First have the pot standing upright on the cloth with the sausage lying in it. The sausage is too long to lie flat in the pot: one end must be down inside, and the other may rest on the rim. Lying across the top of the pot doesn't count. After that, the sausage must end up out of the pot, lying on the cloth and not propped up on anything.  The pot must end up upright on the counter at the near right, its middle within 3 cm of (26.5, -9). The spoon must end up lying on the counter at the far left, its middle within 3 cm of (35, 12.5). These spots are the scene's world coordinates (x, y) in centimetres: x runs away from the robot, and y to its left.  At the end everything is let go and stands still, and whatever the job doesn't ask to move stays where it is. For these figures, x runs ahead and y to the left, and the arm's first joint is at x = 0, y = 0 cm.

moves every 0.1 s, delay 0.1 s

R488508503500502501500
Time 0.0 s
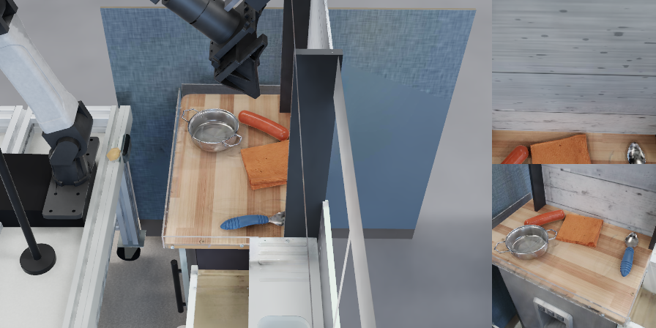C546 R505667463574567500500500400074

R475516507500503503500
R474518507500503503500
R469524508500504506491
R467529507499506507491
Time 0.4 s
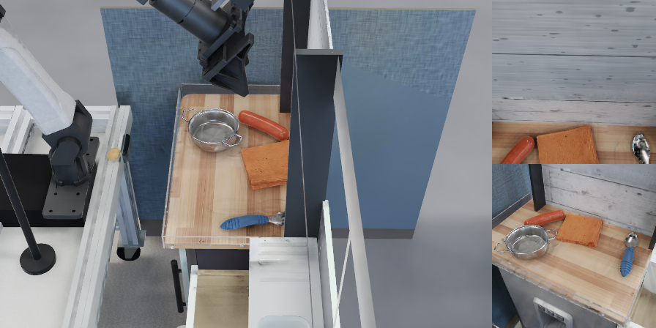C546 R500668466575566500500500400071

R460536509499507509500
R467530504499507508500
R466529502499508508493
R465529503499508508495
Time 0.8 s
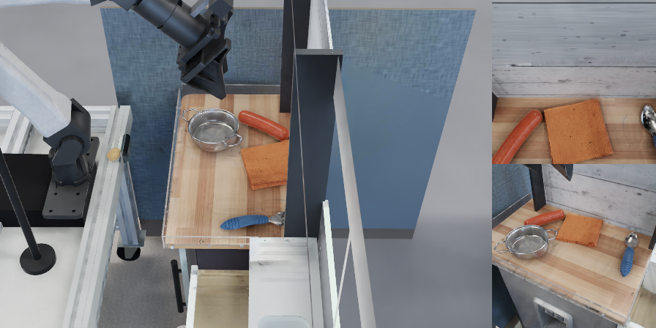C546 R491674469573569498497500400063

R457535508499508509500
R466530503499507509500
R466530501499509509495
R464531501499509509495
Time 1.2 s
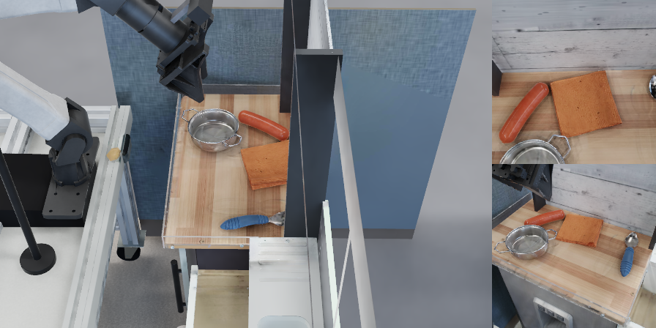C546 R482680473570571497494501400058

R457535505499509510500
R465529501498508509500
R469527500498509508494
R471525500497509507494
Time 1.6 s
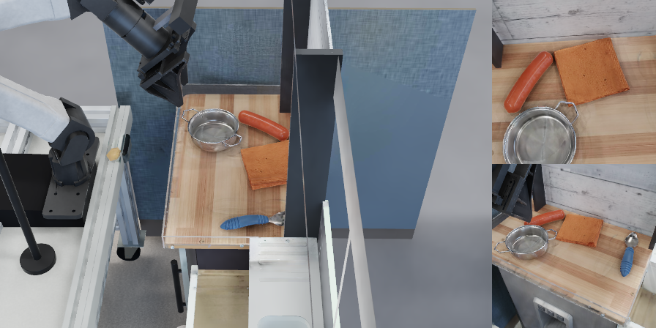C546 R472686477567574496491502400052

R470526501497508507500
R473524499497508507500
R477521496497509506500
R481519495496508505500
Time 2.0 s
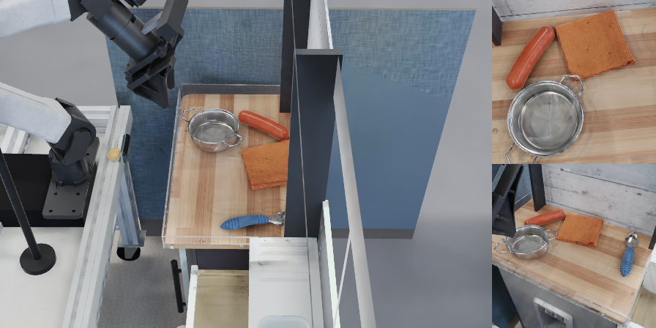C546 R465691480564577494488502401049

R484517495496507505500
R486516494496506504500
R487515494496506504500
R487515495496505504500
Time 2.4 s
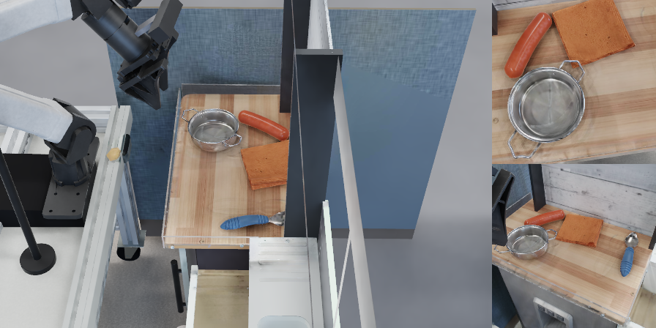C546 R462693482562578492484503401049

R487515495495504504500
R489514494495504504500
R491513492495503504500
R494511490495503503500
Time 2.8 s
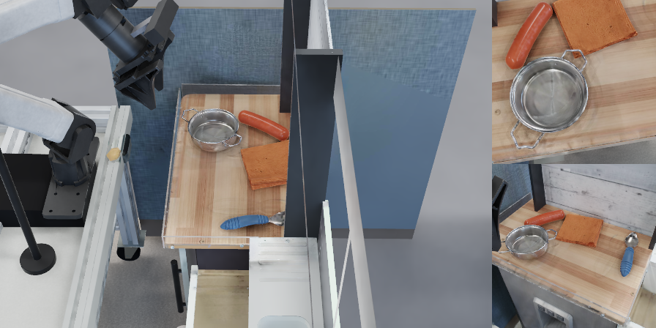C546 R460694483561579492483503402049

R494510490495502503500
R495510490495502503500
R495510490495502503500
R495508492495501502500
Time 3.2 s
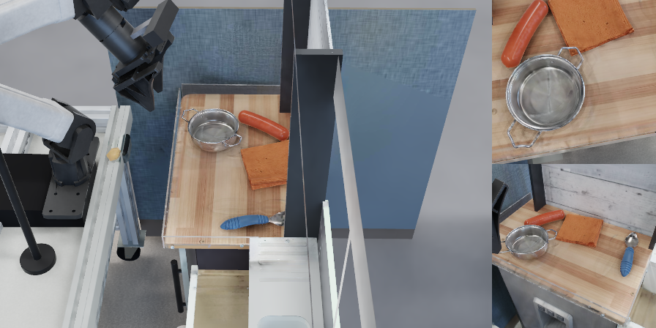C546 R459695483560579490481502402049

R497504495496501501500
R499502498
hold
hold
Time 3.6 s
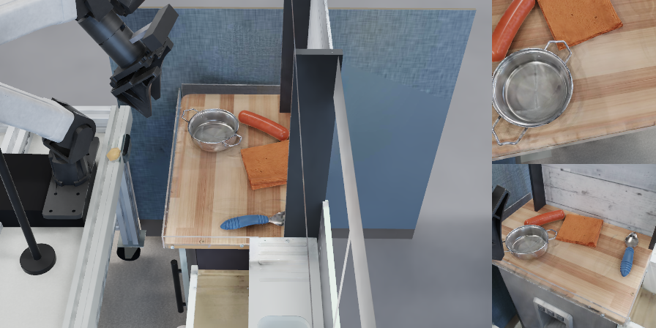C546 R458697481559580486480498402049

hold
hold
R515504502500499499500
R529508503500498498500
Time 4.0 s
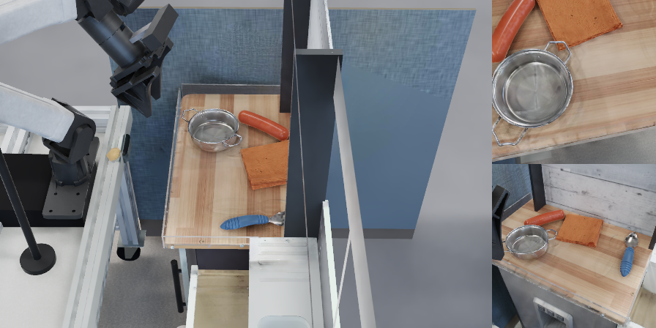C546 R458697481559579486480498402049

R538510505501498496500
R544510509502495495500
R548509511503492494500
R552508510504492492500
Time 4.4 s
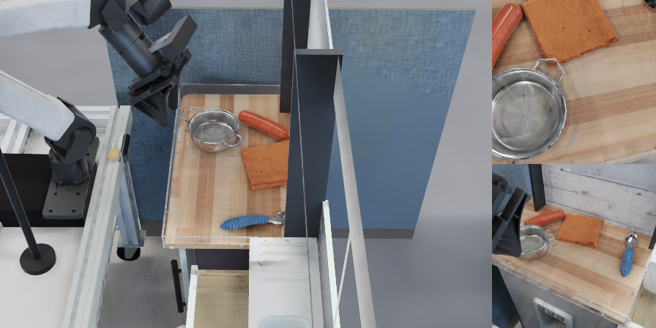C546 R469702478559579481477493403049

R543505511504492492500
R542508509504492492500
R543511506504492492500
R541513503504493493500
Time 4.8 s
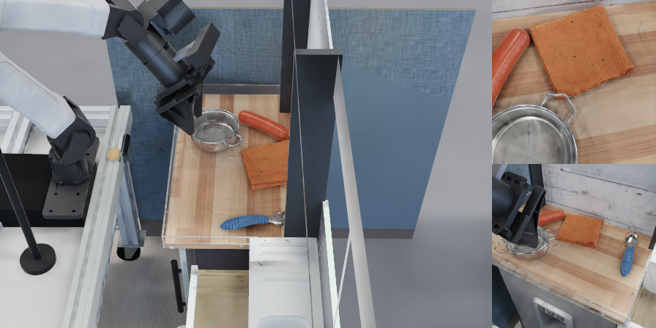C546 R478706478562577483479495402049

R530517503503493494500
R521518505504493493500
R514517504504495494500
R510516502504496495500
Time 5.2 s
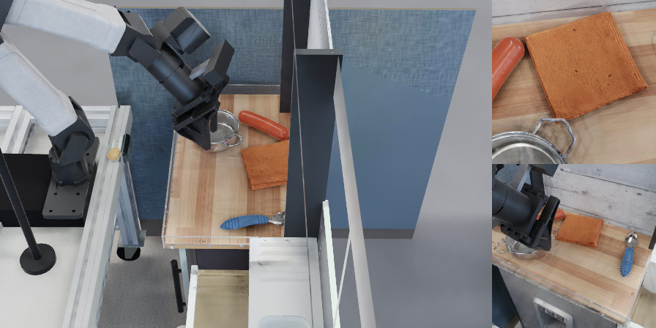C546 R484714476564576484482495402049

R510509503504497495500
R510505504504497495500
R508502504503497496484
R505500503503497497484
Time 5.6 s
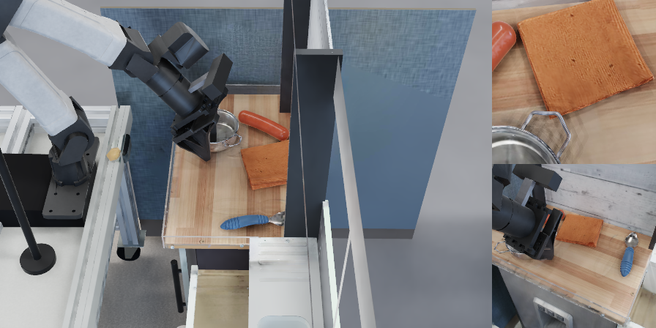C546 R484719476565575486483496402044

R503500502502498498462
R502500501502498499475
R502500502502498499480
R499502500501498501493
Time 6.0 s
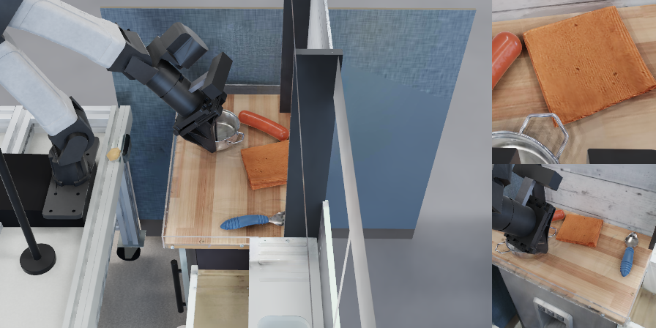C546 R486719476568573487483499401008

R498503500500498501493
R498503500500498501493
R497493499
R496483497
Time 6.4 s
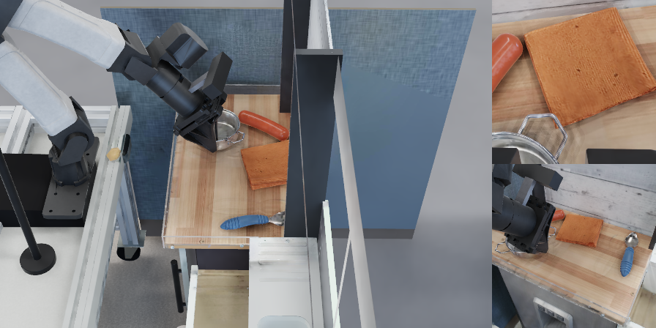C546 R486719476568572488483499401008

R502470494
R511459492
R514465495
R512474500
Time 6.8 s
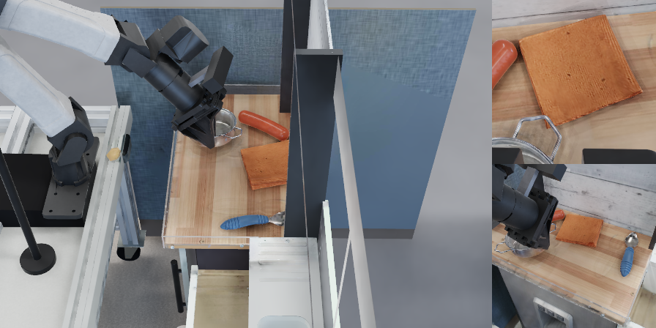C546 R487711473566574487483498401006

R505487503
R502492502
R505490503
R507489503502500497495
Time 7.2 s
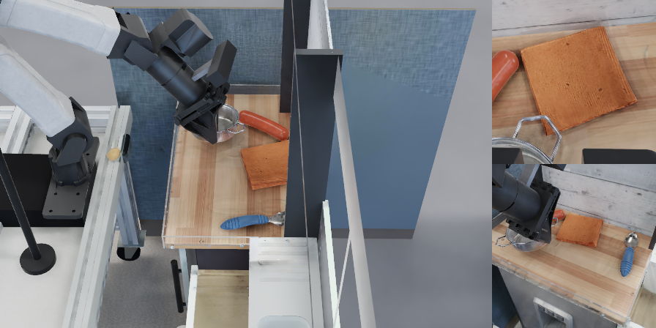C546 R486711473565575487485497401006

R508488503502500497495
R508489503502500497495
R505493502
R502498501
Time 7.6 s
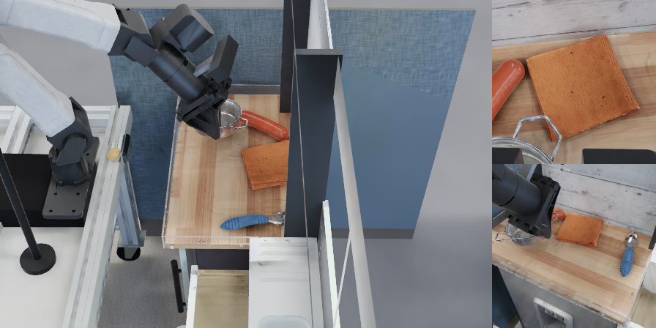C546 R488708474566574489485498401006

R500500500
hold
R513499492500502499495
R525499485
R537499478500504499495
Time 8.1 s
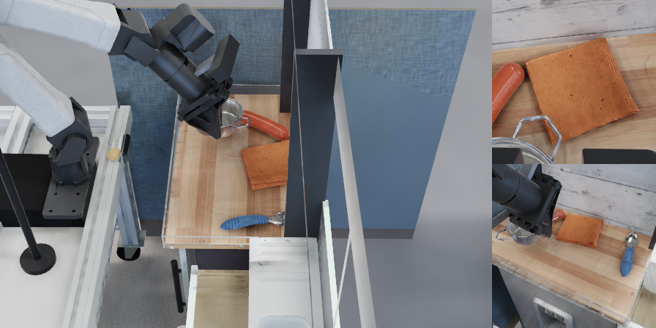C546 R489708473566574488483499401006

R543498478
R541497482500501497495
R540498481500500497495
R540499480500500497495
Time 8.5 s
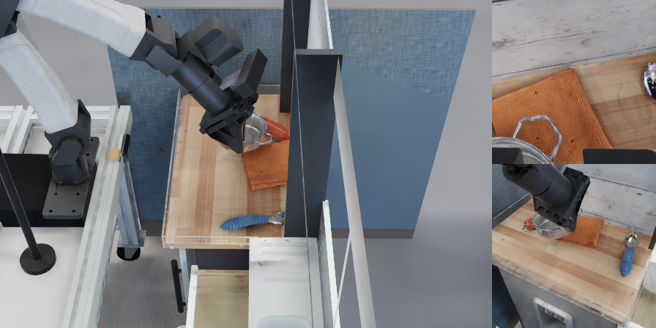C546 R499708464564575484477498403006

R536501480500500497495
R531508483500500497495
R527515488
R519520493
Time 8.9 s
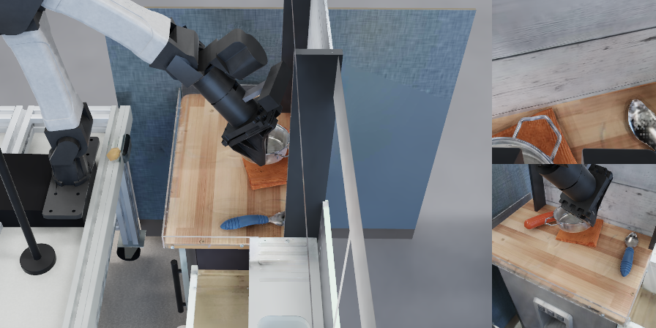C546 R510710456564575482474498403006

R512520497
R507515500500499497495
R502515501
R497517500
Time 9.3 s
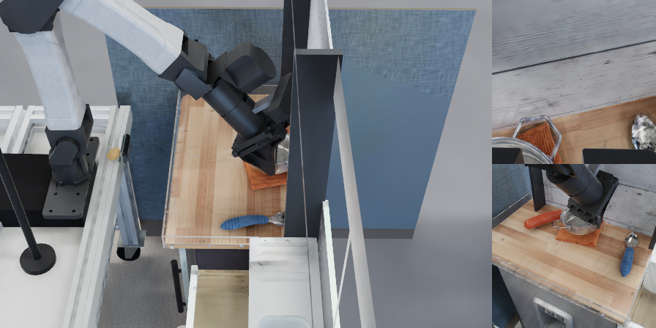C546 R513713455566573482475499403006

R494516500
R495513500500500501521
R496511500500500501521
R497510500500500501519
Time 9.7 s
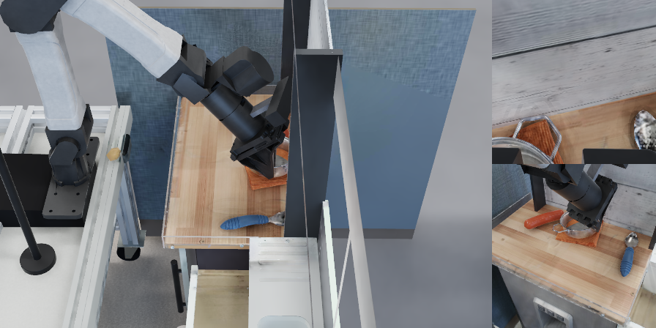C546 R512715456566573482475499403017

R496510500
R495511500
R495511500
R496509500
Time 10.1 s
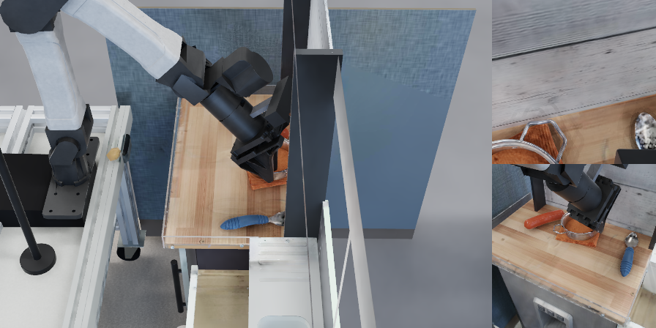C546 R512716456567573482475500403025

R497505500
R493492501
R488480501
R479468510499500498505
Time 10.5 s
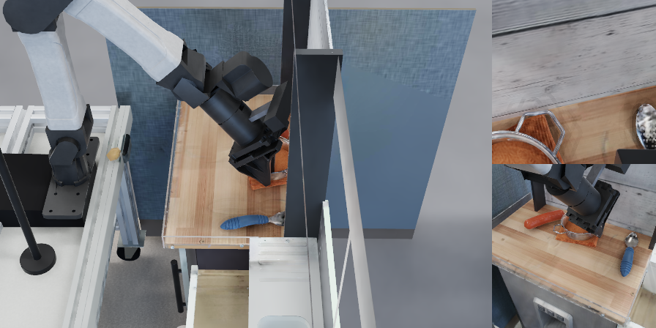C546 R511716456565574482475499403025

R472460520499500497505
R468469530499500497510
R466482535498501499507
R468496528498503502500
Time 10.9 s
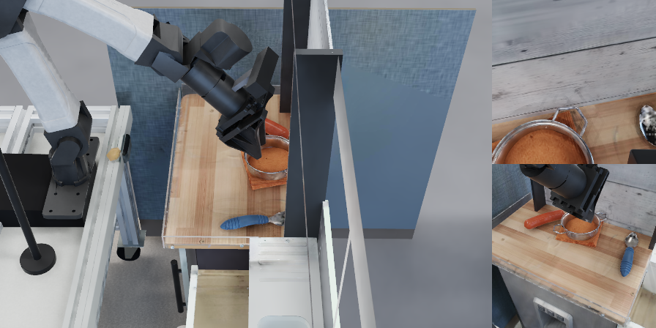C546 R506704463572568485478501402035

R467499525497505502506
R468496524497506499506
R469493524497506497500
R470492524498506496506
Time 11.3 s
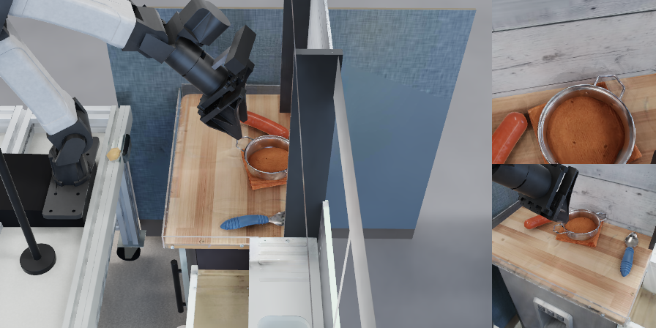C546 R498703475573567486481500402045

R471493522497508496506
R472493521497508496500
R473493520497508496505
R477491517497508495505
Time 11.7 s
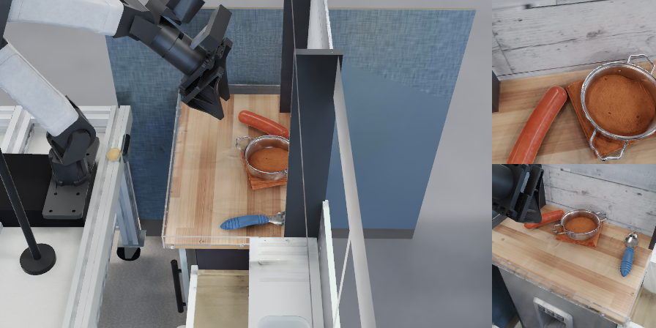C546 R489702487576564486482499402052

R482489516498508495500
R488487514498508495500
R492487509499507495500
R494488507499506495500
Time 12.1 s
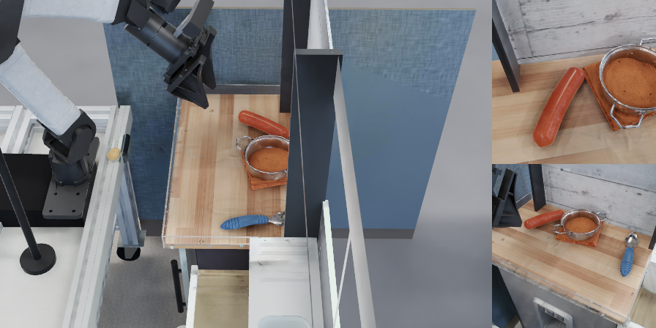C546 R483701494577562483480498402056

R495489505499505496500
R496490506499504496500
R497489507499504496500
R497489506499503496500
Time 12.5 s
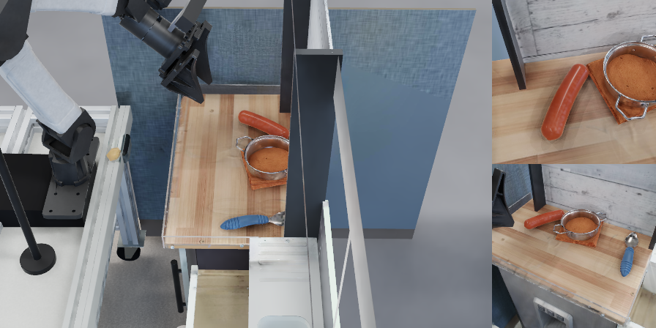C546 R481701497578560481478498403056

R498489506499503497500
R498489506499503496500
R499489505499502497500
R499490503500502497500
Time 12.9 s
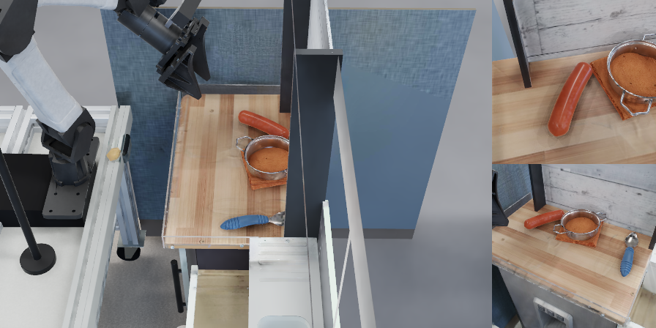C546 R480700499578559480477497403056

R500490500500502497500
R501490500500502497500
R501490500499501497500
R501490500
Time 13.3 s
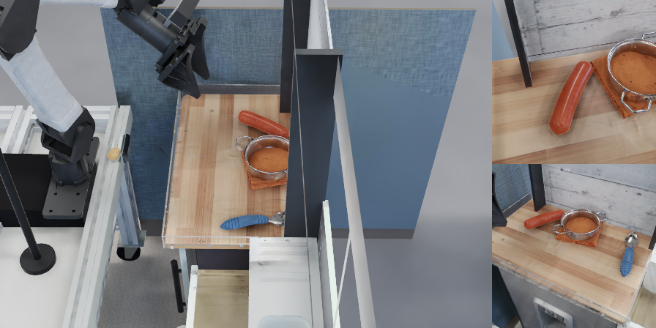C546 R480700499578559479476498403056

R501491500
R501494500
R500497499
hold
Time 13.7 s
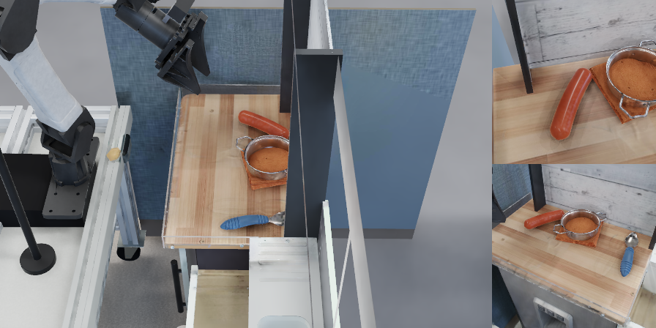C546 R480698500579557478475497403056

hold
hold
hold
R513506503
R527513505
